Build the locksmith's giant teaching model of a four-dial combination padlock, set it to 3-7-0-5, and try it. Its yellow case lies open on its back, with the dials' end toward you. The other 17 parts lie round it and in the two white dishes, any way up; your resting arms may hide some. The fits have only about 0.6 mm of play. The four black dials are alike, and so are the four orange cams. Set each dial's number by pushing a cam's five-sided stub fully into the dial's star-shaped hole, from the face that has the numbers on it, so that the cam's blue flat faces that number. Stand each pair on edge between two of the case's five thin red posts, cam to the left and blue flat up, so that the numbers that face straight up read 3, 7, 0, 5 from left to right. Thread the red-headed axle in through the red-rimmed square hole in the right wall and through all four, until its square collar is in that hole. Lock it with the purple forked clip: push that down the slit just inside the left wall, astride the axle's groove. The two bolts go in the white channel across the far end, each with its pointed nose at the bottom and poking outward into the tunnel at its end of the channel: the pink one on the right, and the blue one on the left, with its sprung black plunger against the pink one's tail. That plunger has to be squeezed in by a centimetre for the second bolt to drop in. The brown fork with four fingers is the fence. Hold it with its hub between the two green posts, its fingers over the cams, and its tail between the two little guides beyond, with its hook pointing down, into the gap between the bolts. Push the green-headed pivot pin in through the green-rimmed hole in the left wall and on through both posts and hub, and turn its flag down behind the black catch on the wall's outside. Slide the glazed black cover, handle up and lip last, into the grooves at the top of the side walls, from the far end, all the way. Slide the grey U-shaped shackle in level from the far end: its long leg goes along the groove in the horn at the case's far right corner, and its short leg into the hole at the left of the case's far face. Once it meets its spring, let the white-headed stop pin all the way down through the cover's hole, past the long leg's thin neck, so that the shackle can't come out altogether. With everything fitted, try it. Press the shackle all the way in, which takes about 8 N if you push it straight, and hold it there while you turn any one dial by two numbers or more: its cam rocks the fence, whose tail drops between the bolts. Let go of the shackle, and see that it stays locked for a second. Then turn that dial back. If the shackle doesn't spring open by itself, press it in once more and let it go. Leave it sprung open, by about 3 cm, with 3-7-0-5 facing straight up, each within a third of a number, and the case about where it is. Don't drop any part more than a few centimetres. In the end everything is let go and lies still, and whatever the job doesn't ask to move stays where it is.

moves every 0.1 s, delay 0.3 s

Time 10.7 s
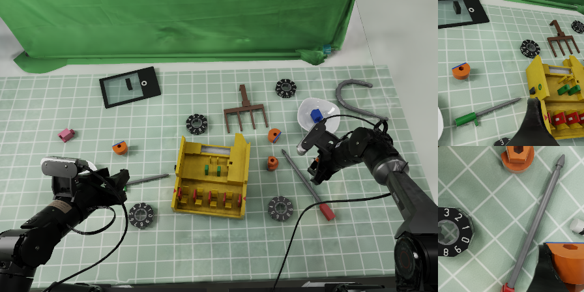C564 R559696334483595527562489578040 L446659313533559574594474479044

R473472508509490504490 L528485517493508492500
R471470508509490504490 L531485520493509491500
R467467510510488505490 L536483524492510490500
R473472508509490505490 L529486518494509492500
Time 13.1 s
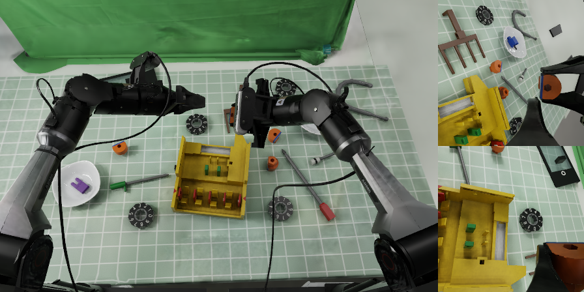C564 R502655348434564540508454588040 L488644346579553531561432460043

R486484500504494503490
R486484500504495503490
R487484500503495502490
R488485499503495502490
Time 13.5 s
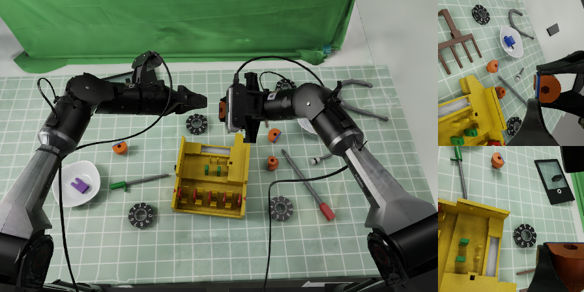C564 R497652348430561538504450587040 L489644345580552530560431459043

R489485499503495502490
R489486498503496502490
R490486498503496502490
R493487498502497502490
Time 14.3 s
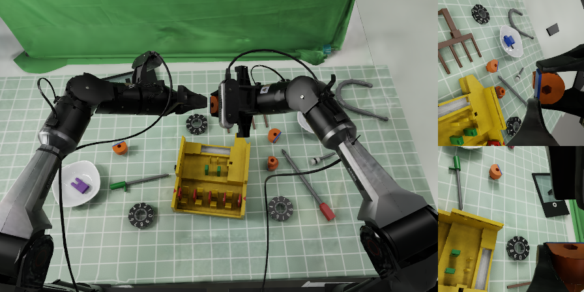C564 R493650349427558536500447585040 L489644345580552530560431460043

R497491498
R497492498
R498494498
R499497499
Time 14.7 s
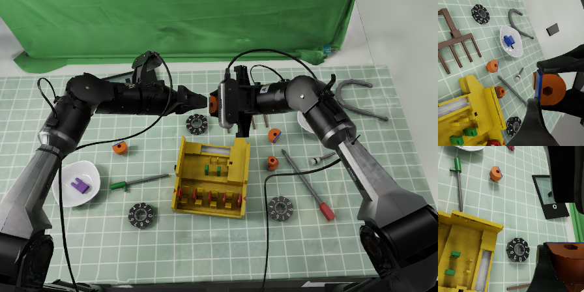C564 R493649349426558536500447585040 L489644345580552530560431460043

R500498499
hold
hold
L505502501
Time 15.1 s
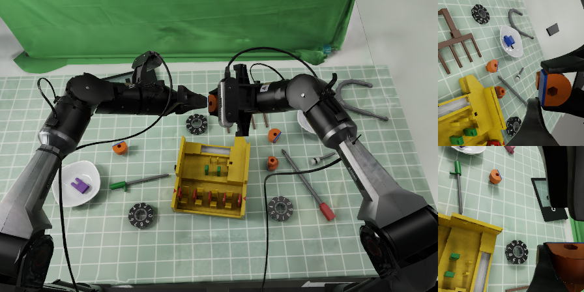C564 R492648349426557536500447585040 L489644345580552530560431460043

L510504503
L514506503
L514507506
L512506507
L509505507
L508505507
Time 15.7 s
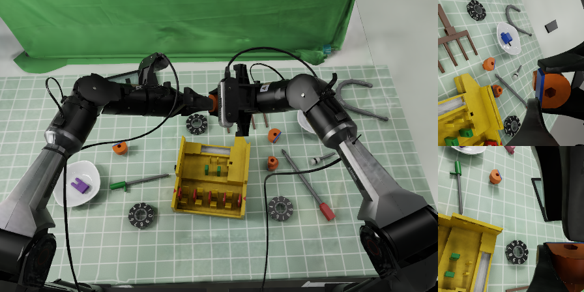C564 R492648349426557536500447585040 L494645345581553527559431459043

L507505507
L505504507
L505504507
L505504507
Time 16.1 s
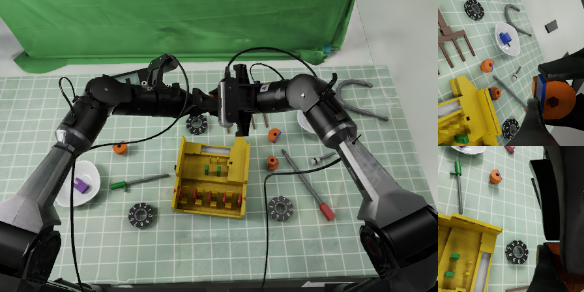C564 R492648349426557536500447585040 L497647346581553527559430459043

L503503506
L501502505
L499501505
L499500504
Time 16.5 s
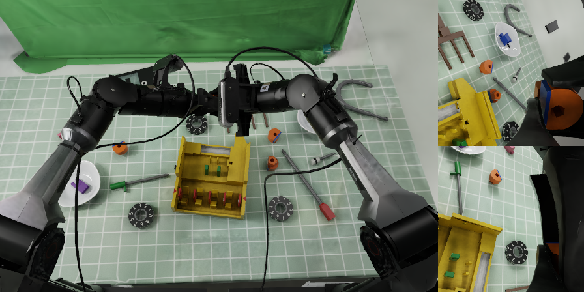C564 R492647349426557536500447585040 L499648346581553527559430459043

L499500504
L499501504
L499501504500499500460
L499501502500499500460
L500500501500500500471
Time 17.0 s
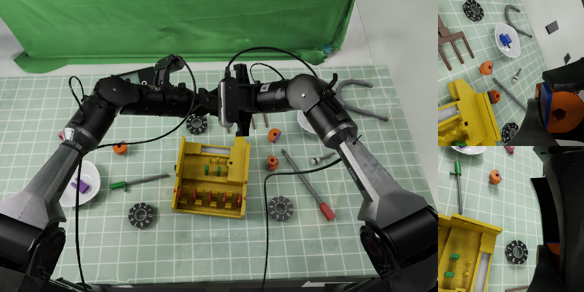C564 R492647349426557536500447585040 L499648347580552528560431460043

L499500501500500500471
L499500500500500500471
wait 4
R500500500500500500514
R500500500500500500514
R500500500500500500513
hold
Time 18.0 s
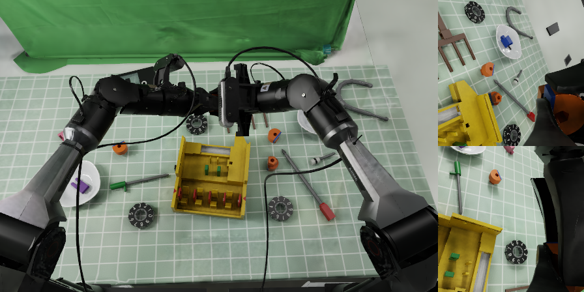C564 R492647349426557536500447585040 L499648347580552529560431460029

hold
hold
hold
R504497499
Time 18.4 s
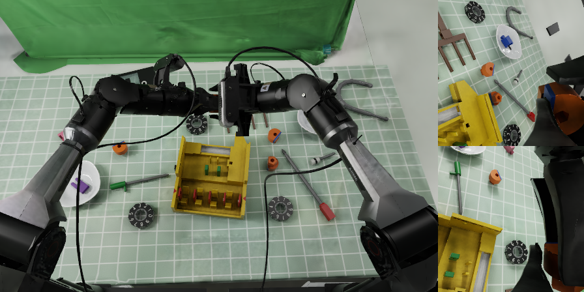C564 R492647349426557536500447585053 L499648347580552529560431460029

R509494497
R515489493
R521485492
R523485491
R523487491
R516493494
R509499497
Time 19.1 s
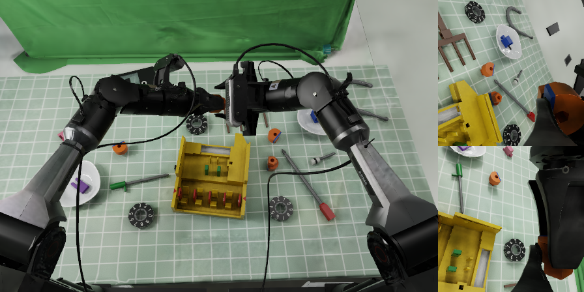C564 R496642347425556536500446584053 L499648347580552529560431460029

R504502499
R503503500
R503503501
R503503501
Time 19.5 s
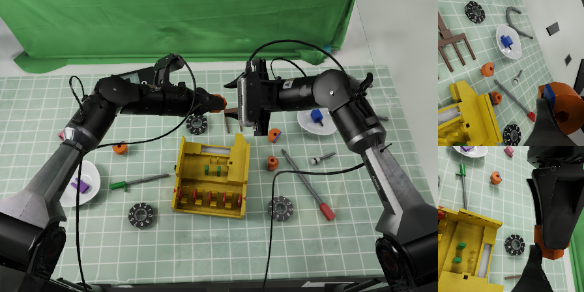C564 R500639345425556536500446584053 L499648347580552529560431460029

R502503500
R502503500
R501503500
hold
hold
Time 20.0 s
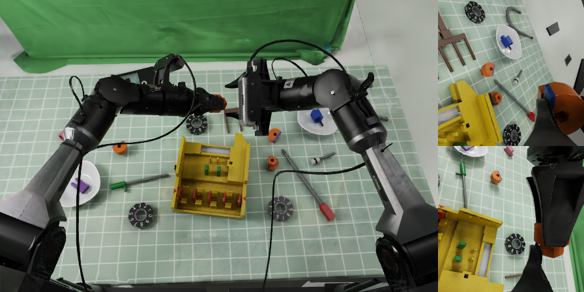C564 R501639345426556536500446584053 L499648347580552529560431460029

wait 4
R507503497499505500500 L492511493499499504490
R515506495497510501500 L483521486498497508490
R513504497498509502500 L485519487499497507490
R517504499498511502500 L481519486500496508490
R519505499498513502500 L478521485500495509490
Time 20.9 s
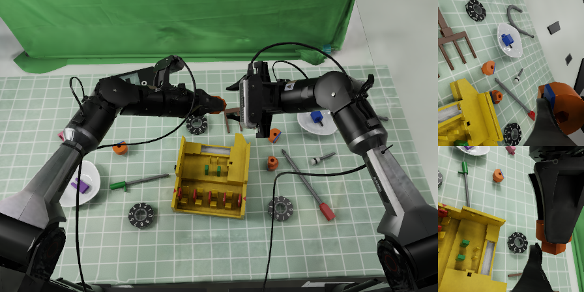C564 R503641343426557536502448585053 L497651345579555527562432461029

R522506497497516503500 L474526482500495511490
R517504499498513503500 L479520487500496509490
R518504499498513502500 L479521487500496509490
R521505499498514502500 L477523485500495510490
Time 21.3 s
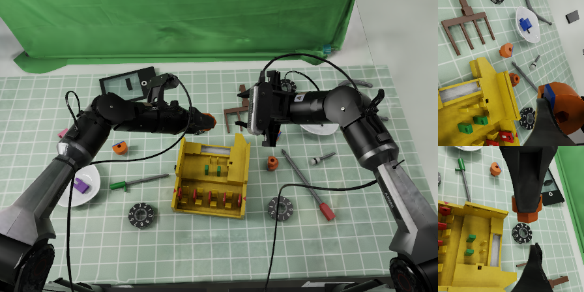C564 R508643341430557543514451586053 L491659339572563528569438463029

R524506498497516502500 L473527482499494511490
R519505499498512502500 L478521487500495509490
R519505499498513502500 L478521487500495509490
R521506498498514502500 L477523485500495510490
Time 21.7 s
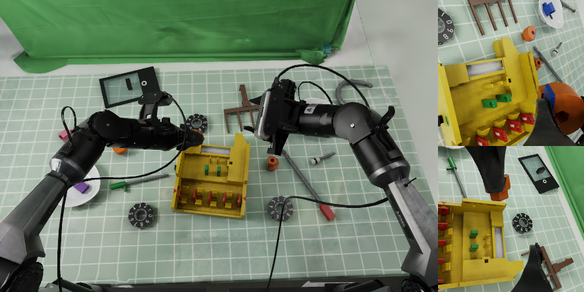C564 R514644340435557551527455585053 L484667332564571529577445467029

R524506497498516502500 L474527482500495511490
R520505499499512501500 L479521486500496509490
R520505499498513501500 L480521485500496509490
R522505499498514502500 L478522484500496510490
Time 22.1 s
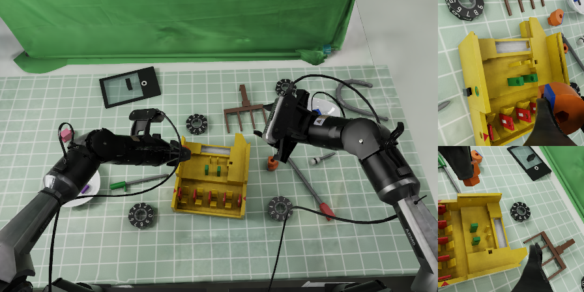C564 R519646338440557556538459583053 L477673328556577530582452470029

R525507497497516502500 L475526481500496511490
R520505499499512501500 L481520486500497509490
R520504499499512501500 L481521485501497509490
R521505498499514501500 L479523484501496510490
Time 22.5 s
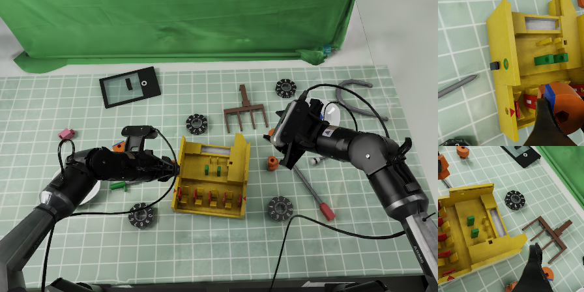C564 R525649337447558562550463578053 L470681321546583530588460474029

R524506497498516502500 L475527481500496511490
R520504499498513502500 L480521486501496509490
R521504499498513502500 L480520486501497509490
R522504498498514502500 L479522485501496509490
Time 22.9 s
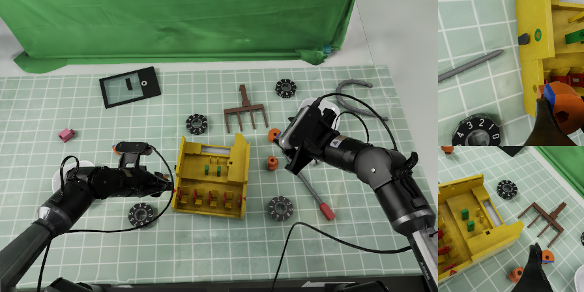C564 R533651335456560567563467571053 L462690314534589529593471478029

R525506496498515502500 L475526482500496510490
R520504498499512501500 L481520487501497508490
R525506497498515501500 L481520486501497509490
R531507495498519502500 L480522485501497509490
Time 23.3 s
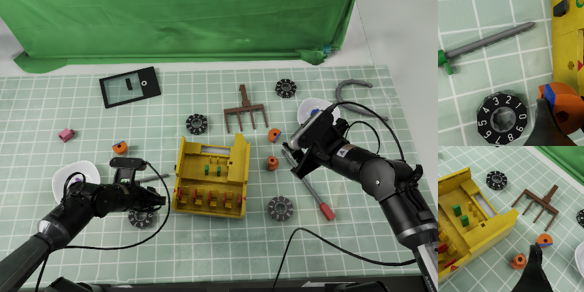C564 R539653333464561570573472562053 L454698307524593528596481482029

R526505497499516502500 L484516489501498507490
R528506496498517502500 L491508495502499504490
R531507495497519502500 L498501501503500501490
R538509492496523503500 L500499503503500500490
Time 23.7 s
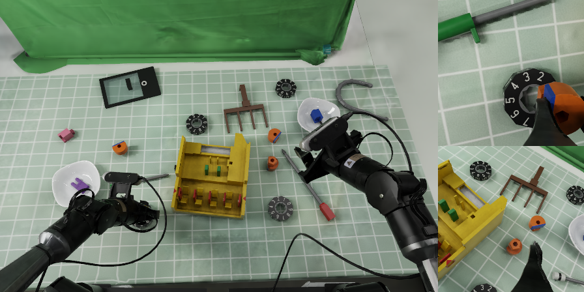C564 R546656331473564572582476552053 L448704302514595527598489485029

R540511491496525503500 L500499503
R540512489495525504500 L501499502
R538512489495523503500
R528508493496516502500
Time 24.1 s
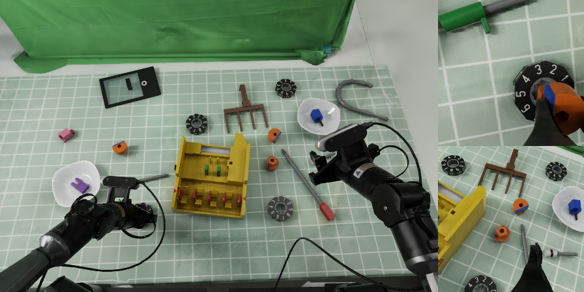C564 R558659329488567574594482531053 L447705301512595528599492485029

R524506494497514501500
R522505495497513501500
R521505494498513501500
R519505495498511501500
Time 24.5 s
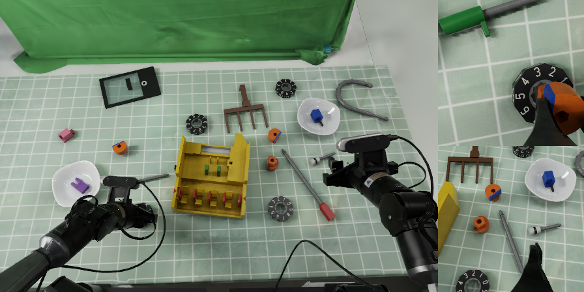C564 R569663326501571571599487511053 L447705302512595529599492485029

R513503497499507500500
R511502498499505499500
R511502498499505499500
R512502498499506499500
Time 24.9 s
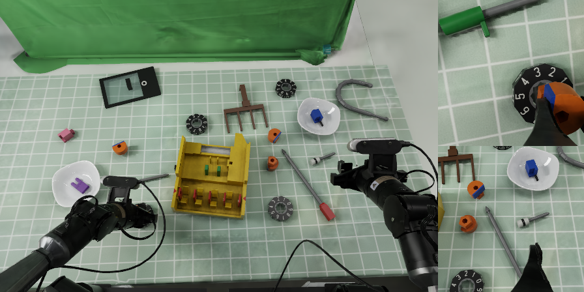C564 R574665324508573568600490498053 L447705302512595529599492485029

R512502498499506499500
R512502498499506499500
R510502498499505499500
R508501499500503499500
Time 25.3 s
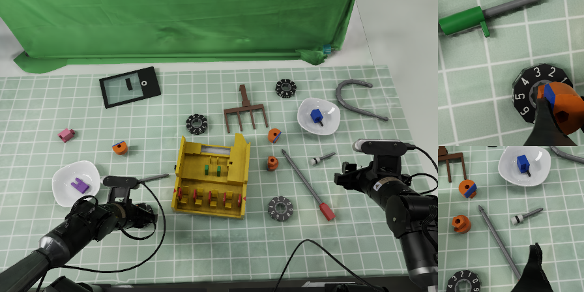C564 R577666323511574567599491494053 L447705302512595529599492485029

R505500500
R504499501
R502498501
R502498501
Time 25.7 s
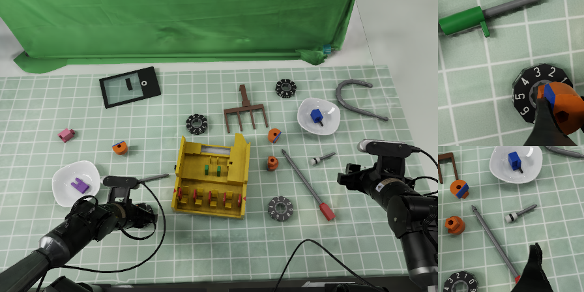C564 R579667322514575565599491489053 L447705302512595529599492485029

R502498501
R502499502
R501499501
R501499501
hold
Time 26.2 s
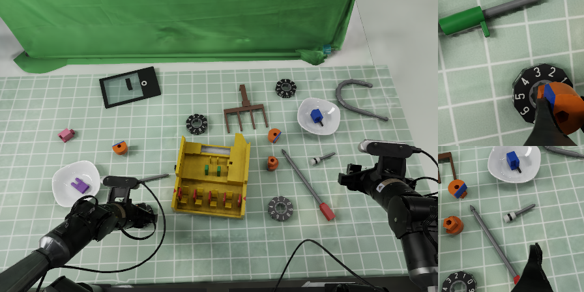C564 R580667322514575565599491489053 L447705302512595529599492485029

hold
hold
hold
hold
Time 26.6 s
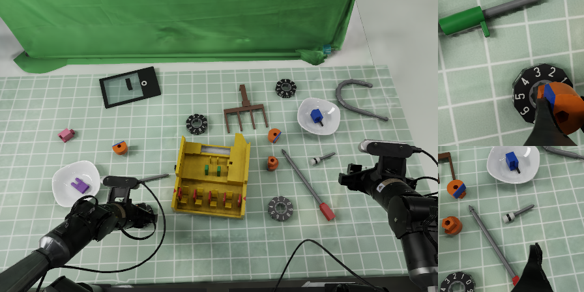C564 R580666322515574565599490489053 L447705302512595529599492485029

L500502500
L500504500501500499490
L500507500
L500509500
L500508501
L500506501
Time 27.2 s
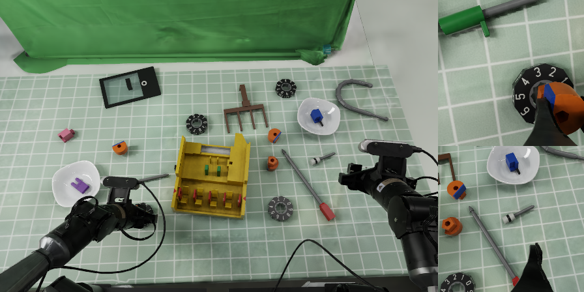C564 R580666322515574566599490489053 L447706301513594530599492485029

L499505500
L499504499
L498504498
L497504496
